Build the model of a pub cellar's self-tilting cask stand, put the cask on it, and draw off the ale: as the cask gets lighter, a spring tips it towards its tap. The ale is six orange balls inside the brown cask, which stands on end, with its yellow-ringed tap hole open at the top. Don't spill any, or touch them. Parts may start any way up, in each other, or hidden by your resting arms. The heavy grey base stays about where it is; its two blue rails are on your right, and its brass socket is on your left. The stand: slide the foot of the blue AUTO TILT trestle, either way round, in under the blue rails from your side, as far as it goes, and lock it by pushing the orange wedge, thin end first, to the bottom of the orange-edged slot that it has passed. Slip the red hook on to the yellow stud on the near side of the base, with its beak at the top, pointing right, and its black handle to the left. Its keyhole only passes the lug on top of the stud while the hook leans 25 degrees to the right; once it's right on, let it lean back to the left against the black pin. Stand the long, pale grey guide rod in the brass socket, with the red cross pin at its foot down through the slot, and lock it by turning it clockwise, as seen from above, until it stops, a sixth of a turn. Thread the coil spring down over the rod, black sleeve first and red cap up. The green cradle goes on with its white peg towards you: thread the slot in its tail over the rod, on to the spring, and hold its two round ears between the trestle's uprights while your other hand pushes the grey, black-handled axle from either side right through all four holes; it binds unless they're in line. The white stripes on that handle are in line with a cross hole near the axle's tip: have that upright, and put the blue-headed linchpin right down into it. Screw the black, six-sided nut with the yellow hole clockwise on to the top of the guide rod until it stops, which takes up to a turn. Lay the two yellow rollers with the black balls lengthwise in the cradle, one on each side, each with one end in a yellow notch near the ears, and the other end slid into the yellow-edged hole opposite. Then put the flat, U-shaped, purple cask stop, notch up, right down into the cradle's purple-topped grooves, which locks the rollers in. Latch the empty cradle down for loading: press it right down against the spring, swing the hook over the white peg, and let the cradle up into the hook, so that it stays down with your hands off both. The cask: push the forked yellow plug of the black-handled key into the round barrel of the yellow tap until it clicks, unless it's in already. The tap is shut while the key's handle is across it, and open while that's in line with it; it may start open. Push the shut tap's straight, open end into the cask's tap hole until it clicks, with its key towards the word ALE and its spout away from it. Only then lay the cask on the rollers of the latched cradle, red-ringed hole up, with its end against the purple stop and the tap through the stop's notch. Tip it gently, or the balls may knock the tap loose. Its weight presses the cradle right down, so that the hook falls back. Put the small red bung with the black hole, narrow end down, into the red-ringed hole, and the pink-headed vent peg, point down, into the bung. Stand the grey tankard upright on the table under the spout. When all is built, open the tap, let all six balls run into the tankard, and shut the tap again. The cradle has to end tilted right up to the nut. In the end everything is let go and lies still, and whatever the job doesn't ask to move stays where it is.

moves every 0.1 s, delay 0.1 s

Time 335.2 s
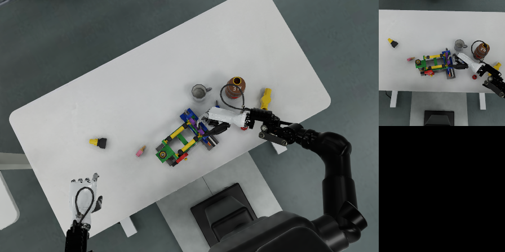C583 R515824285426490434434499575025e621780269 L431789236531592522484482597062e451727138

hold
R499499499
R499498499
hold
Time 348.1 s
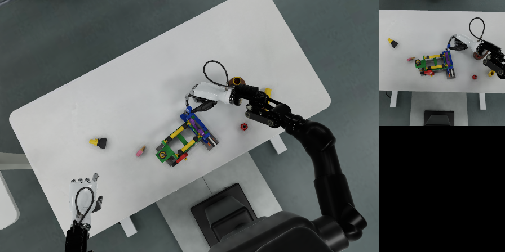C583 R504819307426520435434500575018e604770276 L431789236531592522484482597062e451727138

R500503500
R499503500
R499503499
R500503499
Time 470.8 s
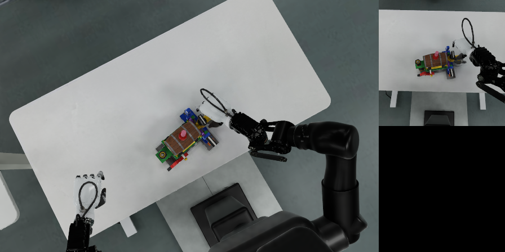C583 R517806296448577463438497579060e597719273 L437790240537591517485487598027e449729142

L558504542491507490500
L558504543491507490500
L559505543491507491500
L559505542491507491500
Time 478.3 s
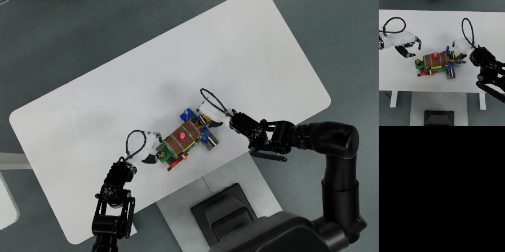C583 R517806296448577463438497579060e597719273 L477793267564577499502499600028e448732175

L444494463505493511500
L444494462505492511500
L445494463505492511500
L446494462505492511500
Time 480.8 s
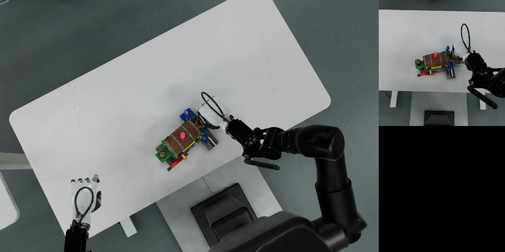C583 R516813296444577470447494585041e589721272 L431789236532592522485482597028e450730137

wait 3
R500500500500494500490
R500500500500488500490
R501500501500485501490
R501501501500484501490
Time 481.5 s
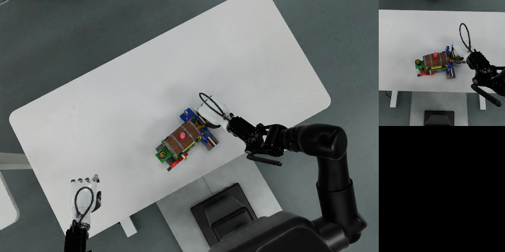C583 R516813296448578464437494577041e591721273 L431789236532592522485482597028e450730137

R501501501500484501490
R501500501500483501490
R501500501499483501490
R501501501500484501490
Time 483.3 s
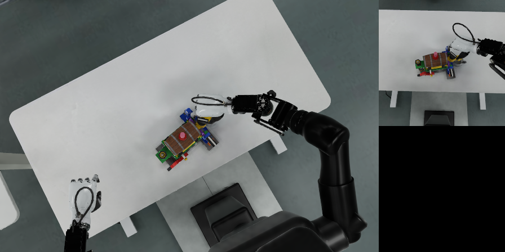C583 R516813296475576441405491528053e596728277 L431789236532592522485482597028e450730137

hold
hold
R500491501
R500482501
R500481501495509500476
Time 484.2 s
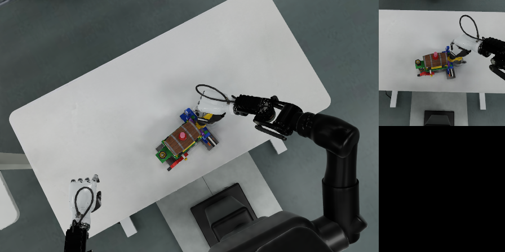C583 R517807296457566439418500558035e599722275 L431789236532592522485482597028e450730137

R502499499487534496500
R501500499490535496500
R500502499492536497500
R499504497494531498500
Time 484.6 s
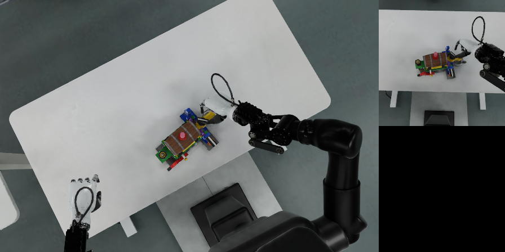C583 R518807297431559459461517590035e599720274 L431789236532592522485482597028e450730137

R499505498496527498500
R498503499498519499500
R497503498499512500500e479493490
R498501499499506500500e485492491
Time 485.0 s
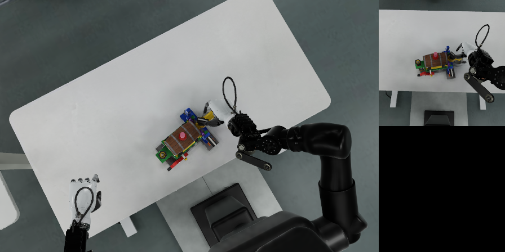C583 R519809297421559483497524597035e593720273 L431789236532592522485482597028e450730137

R494495498
R497497500
hold
hold
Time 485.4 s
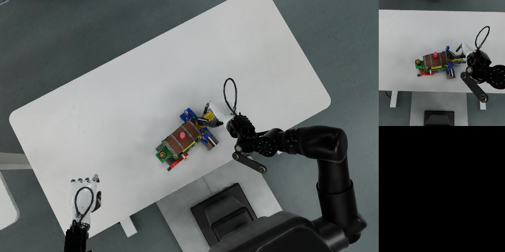C583 R518809297421559485499524597035e589718271 L431789236532592522485482597028e450730137

R498505499
R497512497
R498516496
R498515496e484502494
R499509497500500500468e487498494
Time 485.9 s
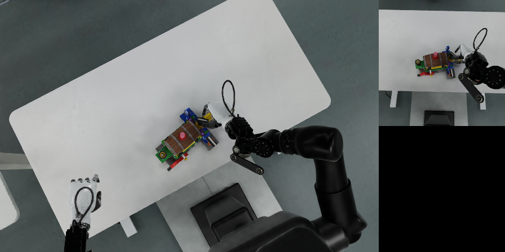C583 R517813296420559485500524597035e587720271 L431789236532592522485482597028e450730137

R495499497501498500468
R498499499501499500491
R499499500501500500491
R499500500500500500491
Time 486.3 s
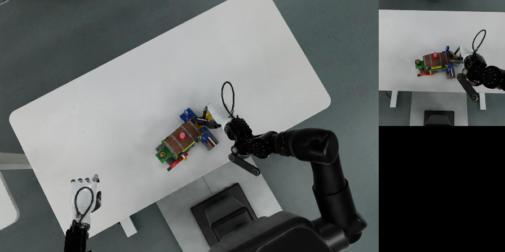C583 R517814295421559485499524597014e585720270 L431789236532592522485482597028e450730137

hold
hold
hold
hold
R500500500500494501491
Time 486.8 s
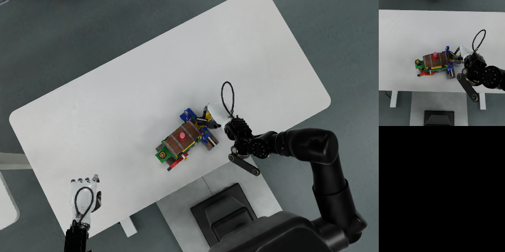C583 R517814295421559485499524597014e585720270 L431789236532592522485482597028e450730137

R500500500500489501491
R502500501500487501491
R502500502500485501491
R502500503499484501491
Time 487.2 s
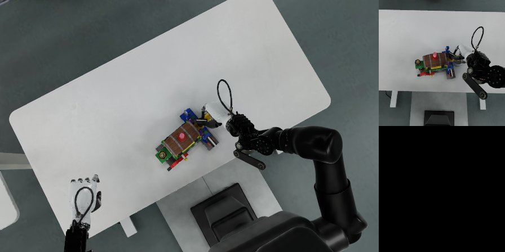C583 R516814295424558471481523596014e587720271 L431789236532592522485482597028e450730137

R501500503499485502491
R501500503500485502491
R502500502500485501491
R502500502500485501491
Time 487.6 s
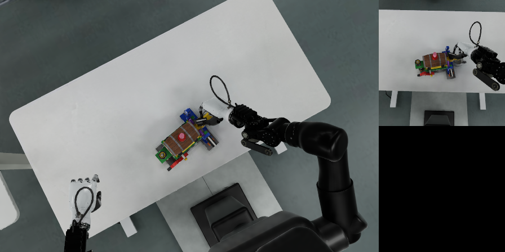C583 R516814295432557453458522588014e591721273 L431789236532592522485482597028e450730137

R502501503500485501491
R502501503499485501491
R501501502499485501491
R501502502500485502491
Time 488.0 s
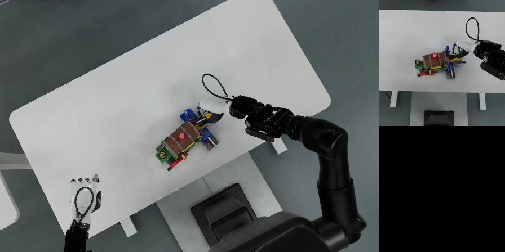C583 R516814296445556438437522575014e592723274 L431789236532592522485482597028e450730137

R501502502500485501491
R502503502499487500491
R501503501500488501491
R501503501500494500491
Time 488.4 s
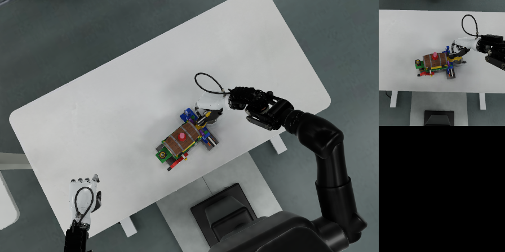C583 R516813296458555427422520559014e591727275 L431789236532592522485482597028e450730137

R501503501
R501502500500500500525
R501502500500500500525
R501502500499500500514
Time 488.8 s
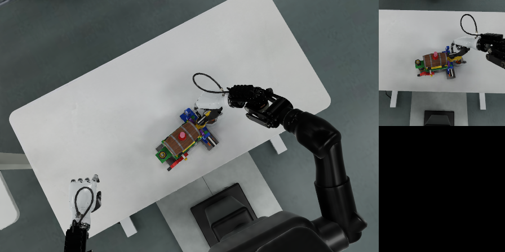C583 R516814296461555426420519557026e590729275 L431789236532592522485482597028e450730137

R502502500499500499505
hold
hold
hold
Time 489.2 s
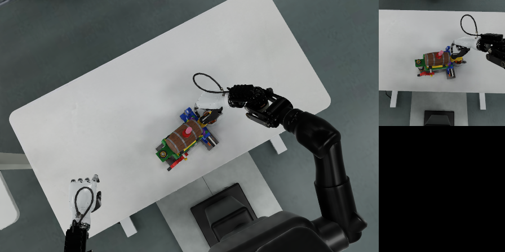C583 R516814296461554426420520557028e591729275 L431789236532592522485482597028e450730137

R505494505
R509487509
R510484512
R509485512
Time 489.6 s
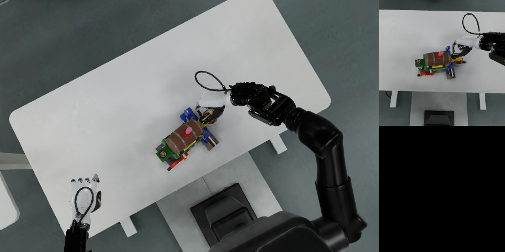C583 R519812298462554425420521556028e592728275 L431789236532592522485482597028e450730137

R506491507
R502496504
R500498501
hold
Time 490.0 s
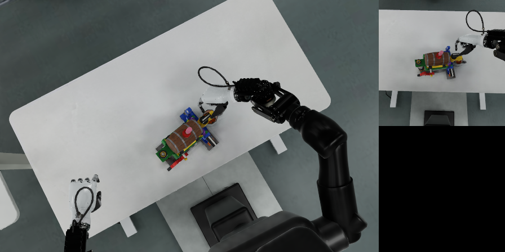C583 R520809300461554426420521557028e593727276 L431789236532592522485482597028e450730137

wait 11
R500505499499500503500
R499509497497500506500
R500514496495500507500
R500515496495500508500
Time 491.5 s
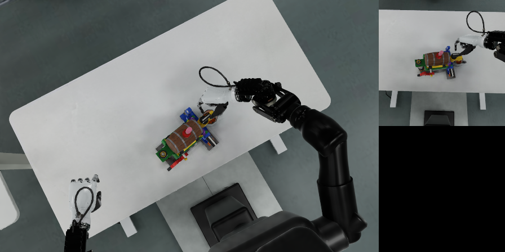C583 R520810300459550424419517555028e595729277 L431789236532592522485482597028e450730137

R500515496495501507500
R501514496495501505500e511522506
R501509498497501503469e509515504
R505508502499502500469
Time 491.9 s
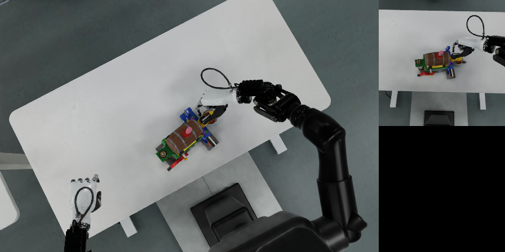C583 R518814298455541421417512554021e597736279 L431789236532592522485482597028e450730137

R501502500500500500492
R501502499500500499491
R501502500500500499491
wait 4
R500501500499506499491
R500501500498512498491
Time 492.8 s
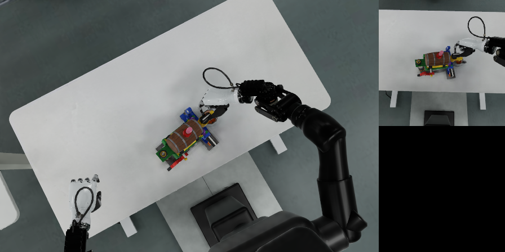C583 R519815298453541422418513556014e598737279 L431789236532592522485482597028e450730137

R501498499497514498491
R501498500497515497491
R501498500498516497491
R500498500498516497491
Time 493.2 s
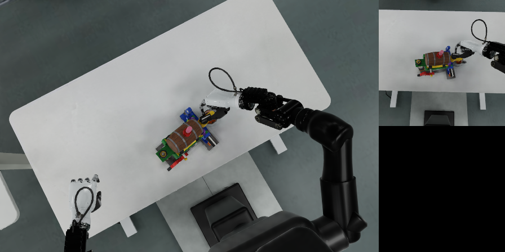C583 R519816298439540432433518572014e601733279 L431789236532592522485482597028e450730137

R501498500497516498491
R500498500498516498491
R500498500498516497491
R500498500497516497491
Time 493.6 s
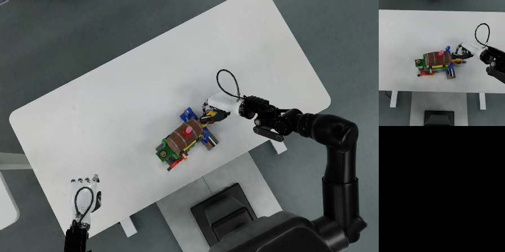C583 R519816298425541447453524585014e602729278 L431789236532592522485482597029e450730137

R500498499497516497491
R499498499498516497491
R499498499498516497491
R499499499498516498491
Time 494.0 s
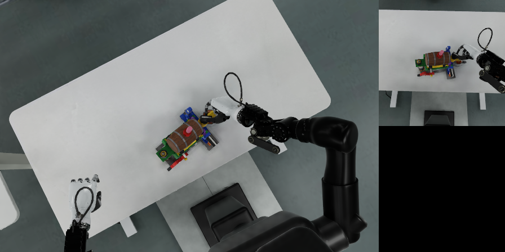C583 R520816298417543465477530593014e600727277 L431789236532592522485482597029e450730137

R498499500498514498491
R498499500498512498491
R499498500500506499491
hold
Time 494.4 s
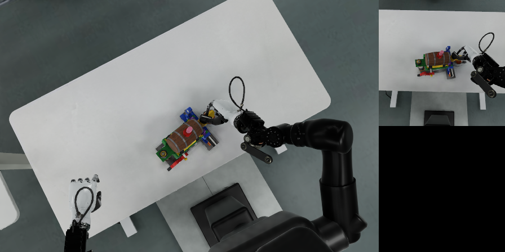C583 R519816298413545480496533594014e597726276 L431789236532592522485482597029e450730137

hold
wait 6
R499500500500500500525
R499500500500500500525
R500500500500500500514
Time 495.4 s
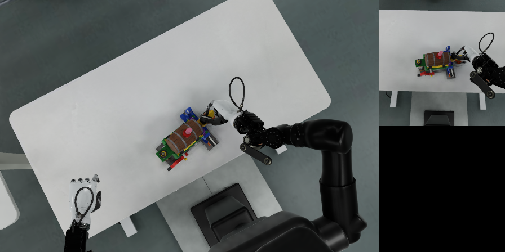C583 R519815298413545481496532595021e597726276 L431789236532592522485482597029e450730137

R500500500499500500505
hold
hold
hold
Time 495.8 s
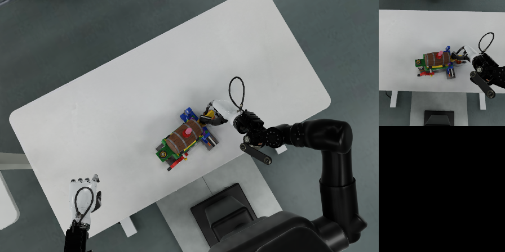C583 R519815298413545481496533594028e597725276 L431789236532592522485482597029e450730137

R502492501
R503484502
R503481503504492501527
R503483502508483501527
R504488502512474502513
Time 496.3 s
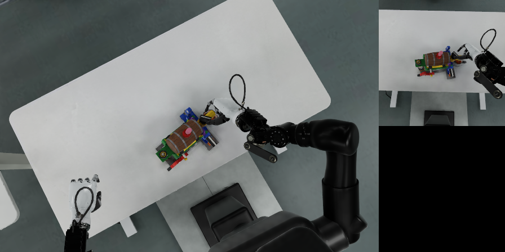C583 R520810298415546475487529595046e600722275 L431789236532592522485482597029e450730137

R502492501514467504500
R503496502515467504500
R503498503516468504500
R501501502516467505500
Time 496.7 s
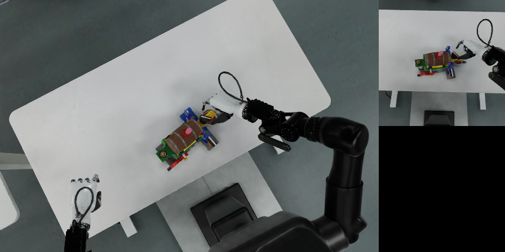C583 R521807298432551447442506581051e604722276 L431789236532592522485482597029e450730137

R501503502517468506500
R501507502516472505500
R499508501514475504500
R499507501510482503500
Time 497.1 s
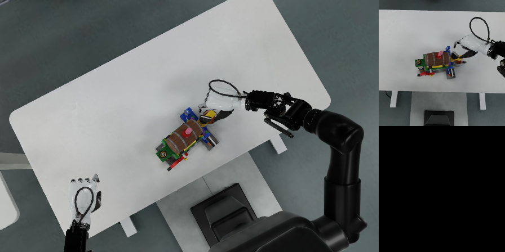C583 R520806299454561435413483546051e604727278 L431789236532592522485482597029e450730137

R500507501507489502500
R500505499504495500500
R500503499e504505502
R500502499e505505502
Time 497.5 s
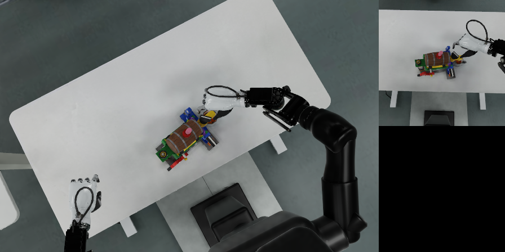C583 R519808299462566435408477531051e602731278 L431789236532592522485482597029e450730137

R504504501
R503502500
R502501500
hold
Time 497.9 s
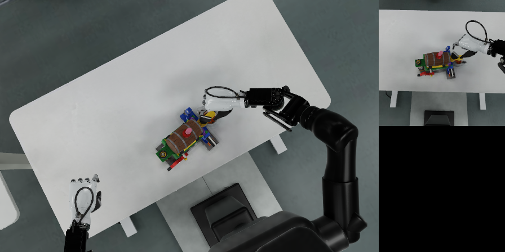C583 R520808299463566435407478531052e603732279 L431789236532592522485482597029e450730137

hold
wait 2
R499507499
R497513498500499501500
R496516496
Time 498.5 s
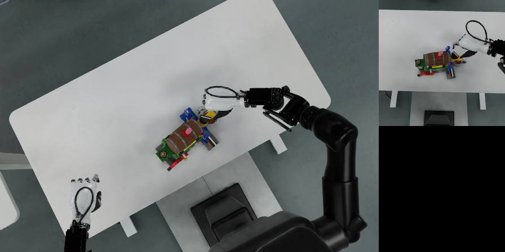C583 R520809299462566435408477531052e603733279 L431789236532592522485482597029e450730137

R497517495
R498510497500499500460e501511502
R499504498500499500460e504507501
R502503501500500500464
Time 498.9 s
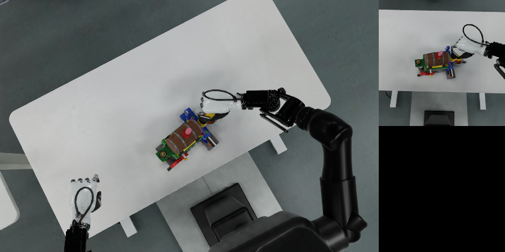C583 R518814298463566434407476529041e602737280 L431789236532592522485482597029e450730137

R501502501500500499464
R501502500500500499464
hold
hold
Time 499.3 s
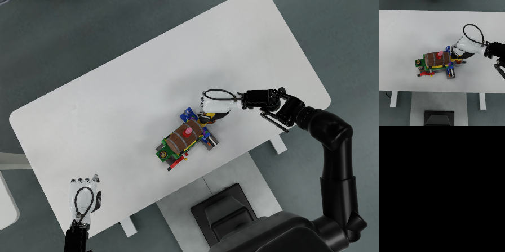C583 R518814298463566434407477529041e602737280 L431789236532592522485482597029e450730137

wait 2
R501501500499506499490
R500501500498511498490
R500500498497514497490
R500499498497515497490
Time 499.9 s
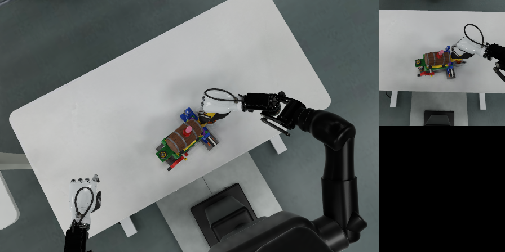C583 R518814298457565438411479540041e603735279 L431789236532592522485482597029e450730137

R500499498497515497490
R500499498497514497490
R500499498497514498490
R500499498498515498490
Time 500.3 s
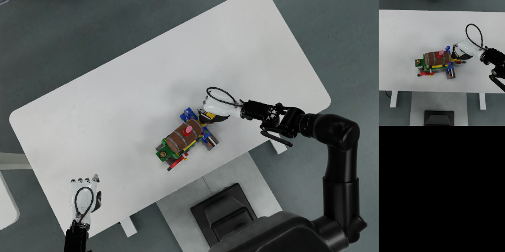C583 R519814298446565446421485560041e603730279 L431789236532592522485482597029e450730137

R499499497498515497490
R498499497497514497490e498498499
R498499498497512498490e499500500
R500500498497511499490
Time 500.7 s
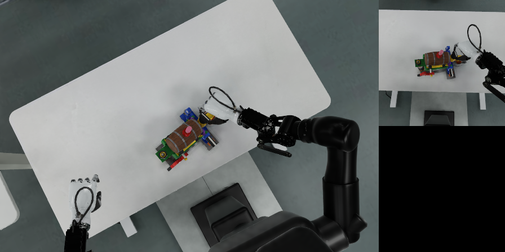C583 R519814298438566457436490576041e602728278 L431789236532592522485482597029e450730137

R499500498499506499490
R498500498
R499499498
R499499498
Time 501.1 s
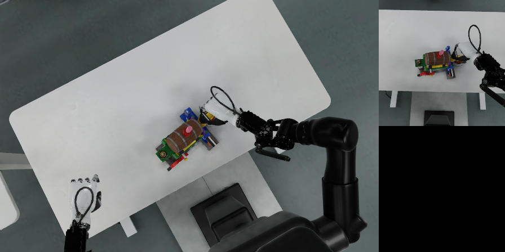C583 R519814298436566461442491581041e601728278 L431789236532592522485482597029e450730137

R499499498
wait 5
R499500500500500500523
R499500500500500500523
R500500500500500500518
R500500501500500501505
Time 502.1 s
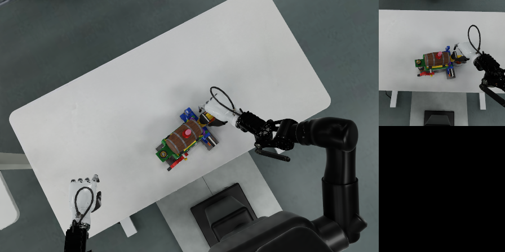C583 R519814297436566461442492581051e601728278 L431789236532592522485482597029e450730137

hold
hold
hold
R502491503
R503482504
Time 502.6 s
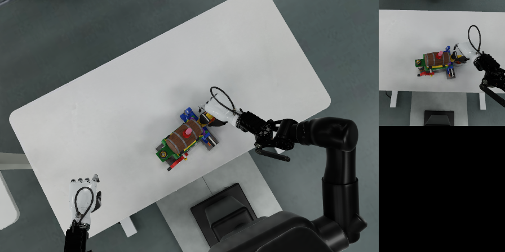C583 R519814298436566461442492581053e603726277 L431789236532592522485482597029e450730137

R517475509503499498500
R532473513506498496500
R546474519508497495500
R553476521510496494500
